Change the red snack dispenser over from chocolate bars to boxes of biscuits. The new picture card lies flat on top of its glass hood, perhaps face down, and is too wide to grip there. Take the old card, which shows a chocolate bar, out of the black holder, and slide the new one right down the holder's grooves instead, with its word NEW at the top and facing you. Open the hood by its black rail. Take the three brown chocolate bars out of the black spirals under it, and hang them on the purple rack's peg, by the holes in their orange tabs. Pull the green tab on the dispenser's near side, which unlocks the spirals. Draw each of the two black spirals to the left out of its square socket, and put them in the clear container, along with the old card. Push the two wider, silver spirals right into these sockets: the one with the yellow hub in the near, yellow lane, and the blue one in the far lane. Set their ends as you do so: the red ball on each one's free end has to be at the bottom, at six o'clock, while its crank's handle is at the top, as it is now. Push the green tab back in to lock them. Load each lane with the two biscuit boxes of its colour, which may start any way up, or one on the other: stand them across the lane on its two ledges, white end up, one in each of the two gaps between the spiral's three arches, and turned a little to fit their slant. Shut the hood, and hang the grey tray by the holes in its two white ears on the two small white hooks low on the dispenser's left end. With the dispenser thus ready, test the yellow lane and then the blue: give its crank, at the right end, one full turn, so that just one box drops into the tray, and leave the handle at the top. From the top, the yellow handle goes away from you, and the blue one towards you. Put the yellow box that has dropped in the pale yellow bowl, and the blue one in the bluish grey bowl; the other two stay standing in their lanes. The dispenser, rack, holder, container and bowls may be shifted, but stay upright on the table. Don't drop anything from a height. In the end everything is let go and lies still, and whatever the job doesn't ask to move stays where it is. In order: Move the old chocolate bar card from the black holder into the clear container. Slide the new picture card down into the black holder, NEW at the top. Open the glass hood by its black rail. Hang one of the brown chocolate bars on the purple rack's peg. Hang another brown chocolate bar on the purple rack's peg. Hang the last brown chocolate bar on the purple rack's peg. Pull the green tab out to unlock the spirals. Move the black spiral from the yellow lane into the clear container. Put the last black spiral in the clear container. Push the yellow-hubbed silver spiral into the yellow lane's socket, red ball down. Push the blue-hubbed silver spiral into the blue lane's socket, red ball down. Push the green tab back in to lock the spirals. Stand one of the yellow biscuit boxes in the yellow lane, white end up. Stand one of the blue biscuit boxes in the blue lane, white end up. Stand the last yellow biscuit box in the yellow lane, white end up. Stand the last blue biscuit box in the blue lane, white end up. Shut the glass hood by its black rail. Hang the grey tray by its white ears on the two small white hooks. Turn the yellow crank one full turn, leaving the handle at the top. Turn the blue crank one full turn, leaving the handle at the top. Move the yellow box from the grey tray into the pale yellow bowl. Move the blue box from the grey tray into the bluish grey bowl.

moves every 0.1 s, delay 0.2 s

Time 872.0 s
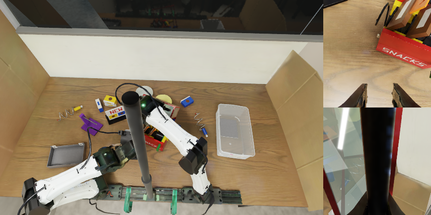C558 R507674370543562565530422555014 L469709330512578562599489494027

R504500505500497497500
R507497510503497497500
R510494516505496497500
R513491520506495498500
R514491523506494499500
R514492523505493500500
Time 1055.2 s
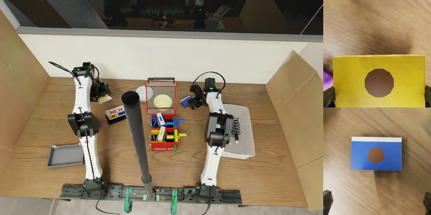C558 R558732416472587541584501555092 L423713401521597511589476539076

L560470456489487479490
L562474451486487478490
L563478449483486477490
L567480446480486476490
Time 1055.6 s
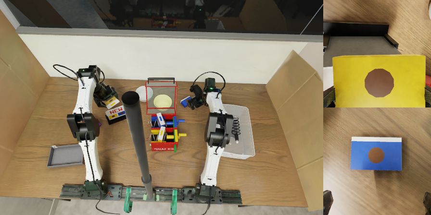C558 R558732416472587541584501555092 L439708388536593501579469554076

L569480444477486475490
L571479442474485475490
L572478441470484475490
L569478442466483476490
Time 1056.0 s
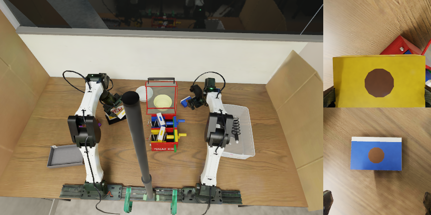C558 R558732416472587541584501555092 L461707369556581482563473573076

L566477445463482477490
L558478452460480480490
L553478457459480482490
L545480469462481484490
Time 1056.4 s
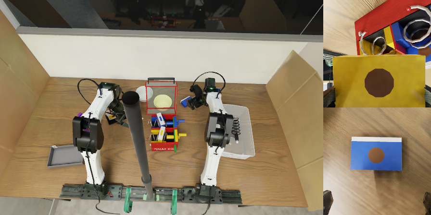C558 R558732416472587541584501555092 L477705355570563466549492587076

L540483478466482485490
L534487490473483486490
L531491497475484486490
L523492498482487488490
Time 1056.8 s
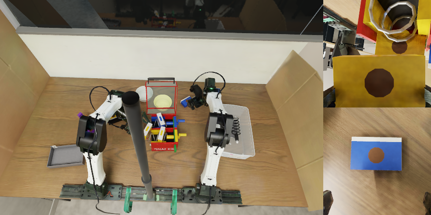C558 R558732416472587541584501555092 L490705349582543461535516592076

L516494496486490491490
L509495493492494494490
L505493490497496495490
L504491489501498495490
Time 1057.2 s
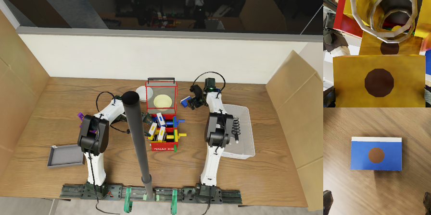C558 R558732416472587541584501555092 L495709352588535466527523594076

L503491488504498496490
L502490489502499496490
L501488490499499496490
L500488490498500497490
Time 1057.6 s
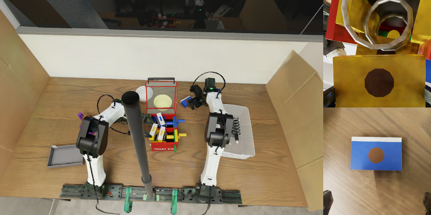C558 R558732416472587541584501555092 L496710351589535470526518595076

L501488490499500497490
L501489491499500496490
L501489491499500496490
L501489492499500496490
L501491494500500497490
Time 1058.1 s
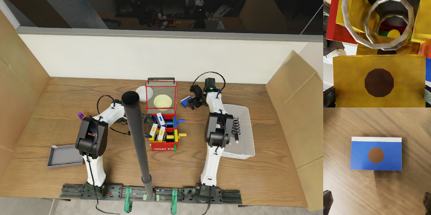C558 R558732416472587541584501555092 L495710351589534470526518595076

L501494496
L501498498
hold
hold
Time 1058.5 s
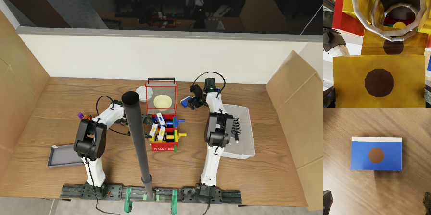C558 R558732416472587541584501555092 L495707349590532470526517595076

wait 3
L500504500500501504490
L500508500501501507490
L500511501502501507490
L499513503502501507490
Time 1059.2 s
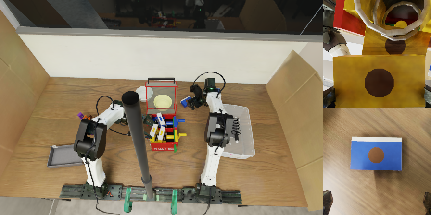C558 R558732416472587541584501555092 L496707348589533469526518595076

L498512504502500505490
L499512506502500504490
L499511508501500503490
L499510508499500503490
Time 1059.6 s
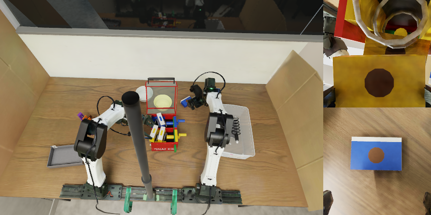C558 R558732416472587541584501555092 L496709349588537469527516595076

L499510510
L500510512501500503490
L500508512502500502490
L500507511503500502490
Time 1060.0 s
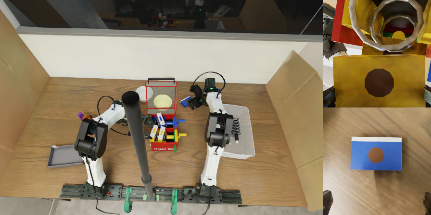C558 R558732416472587541584501555092 L496711349587537469527517595076

L500507510503499502490
L500508509504499502490
L499510506504499503490
L498512502505499503490
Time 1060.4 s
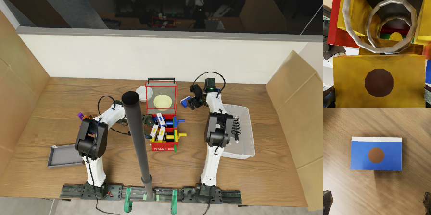C558 R558732416472587541584501555092 L496711351588537470527513595076

L498511501507499503490
L497508500508499504490
L497505501506499504490
L497504502503499504490
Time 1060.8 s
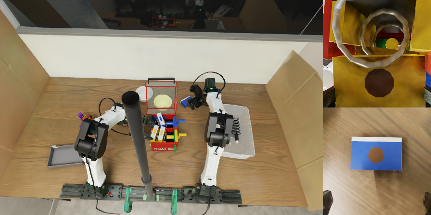C558 R558732416472587541584501555092 L497714350588539473527507596076

L498503502501499503490
L498502502501499503490
L498503502501499503490
L498502502
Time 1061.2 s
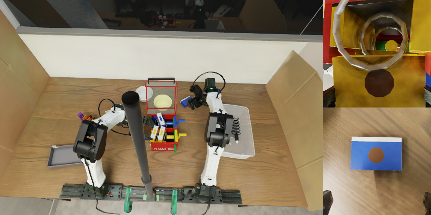C558 R558732416472587541584501555092 L496714350587540473527506596076

L499501502
L499501502
L499501502
L499501502
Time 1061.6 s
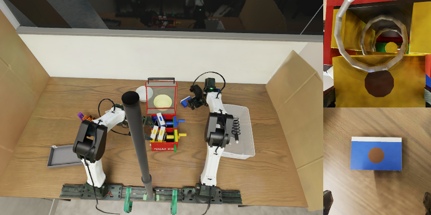C558 R558732416472587541584501555092 L496715350587542474526507596076

L499501502
L499501502
hold
R496504503 L500501500503501499490
R492507507501500500500 L501502498505503498490
R490511509 L501502497507504498490
R489517510 L501502496508504497490
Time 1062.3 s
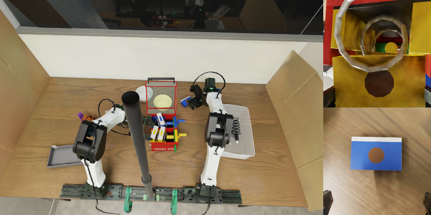C558 R558732416472586542584501555092 L496715350587542474526506596076

R488522509 L501502497506503497517
R490522509 L501501497504503498517
R493513508 L493497500502502499515
R496505507 L485493501
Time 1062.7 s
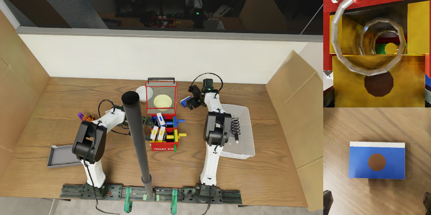C558 R555738418471587541583501555092 L496715350587542475528499596091

R497501507 L481489505502502498500
R497501507 L480487512506501497500
R497501506 L483491512506502497500
R497502505 L488495510504502498500
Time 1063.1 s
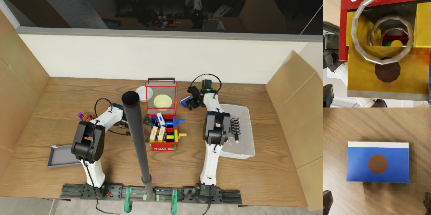C558 R555738418471587541584501555092 L491712349587542474528501596092

R497503504 L491498510504502498500
R497502502 L492501508502502498500
R499501502 L491502507
L491502508
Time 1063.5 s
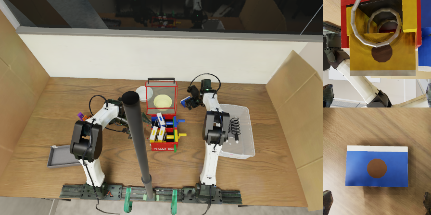C558 R554739420472587541584501555092 L487709350587542474529498596092

L492501508
L492501508
L494502507
L496504507
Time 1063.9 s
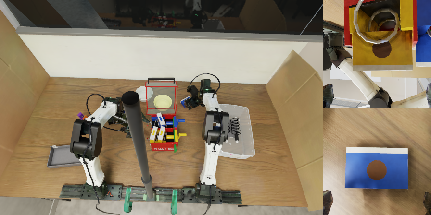C558 R554739420472587542584501554092 L485707351587542474530497595092

L498505506
L499505505
L499505505
L499504505
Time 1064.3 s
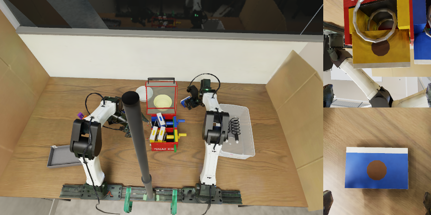C558 R554739420472587542584501554092 L484707351587542474531496595092

L499503504
L500501502
hold
hold
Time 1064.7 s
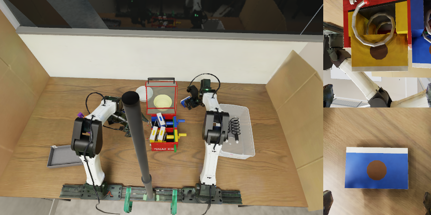C558 R554739420472587542584501554092 L484709352587541473531497595092

hold
R497503501
R494507504501499500500
R492511505
R492514504
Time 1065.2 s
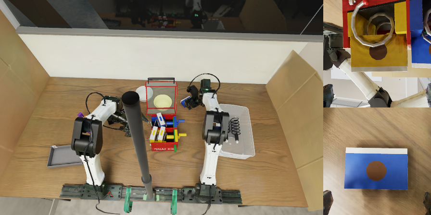C558 R554739421472586543584500555092 L484709353587541473531497595092

R494510502
R496508503
R496505504
R496506504
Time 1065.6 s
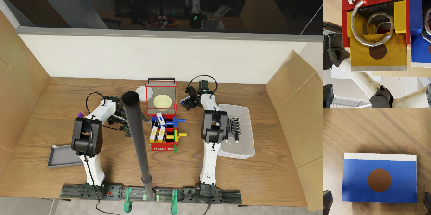C558 R552744422472586542583501555092 L484708353587541473531497595092

R496505502
R497506502
R499506503
R499507503500502500500
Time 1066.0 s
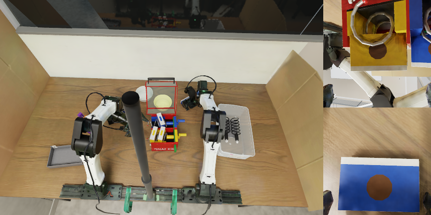C558 R551745423472586542583500555092 L484708353587541473531497595092

R499507502
R499505500
R499504498
R499502498
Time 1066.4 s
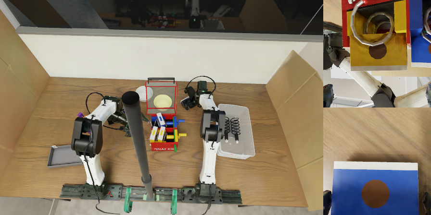C558 R552747424472586543584500554092 L484708353587541473531497595092

R498502498
R498502498
R498502498
R499502498
R500502498
R500502498
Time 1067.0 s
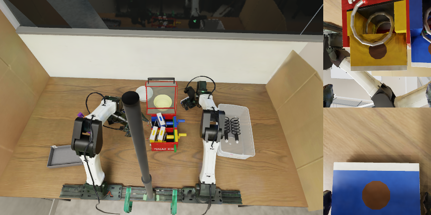C558 R551747424472586543584500554092 L484708353587541473531497595092

R500502498
R500502498
R500502498
R500502498
R500502498499500500460
R500502498500500500460
R500502498500500500460
R500502498499500500460
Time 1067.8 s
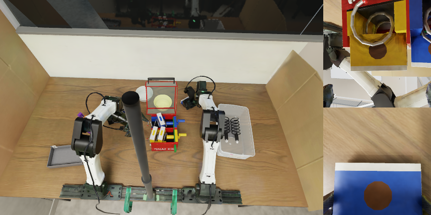C558 R551747425472586544584500554077 L484708353587541473531497595092

R500502497499499500460
R500502497 L501494501504502501500
R501502497 L502489503508503501500
R500492497 L504478506517507501494
